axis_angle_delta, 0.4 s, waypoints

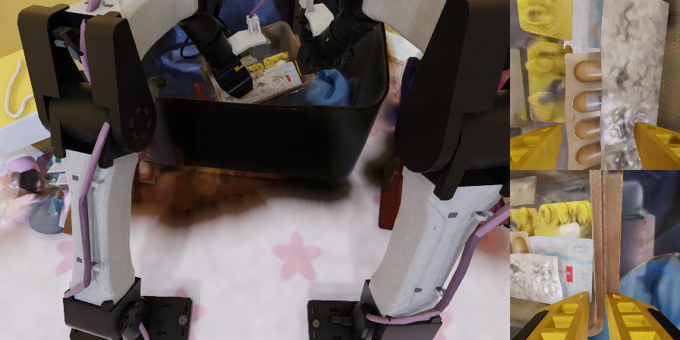R 499 -119 117, 35 30 -89, 45 -89 -13, 13. L 479 34 89, 7 -39 -92, -91 -41 10, 61. Camera 39 -18 530, 44 3 -90, 2 -100 -2

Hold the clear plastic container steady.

right rotation: -0.08 -0.30 0.95 0.1; gripper: 0.5
left position: 0.0 0.0 0.0; rotation: -0.97 0.24 0.07 0.4; gripper: 5.4
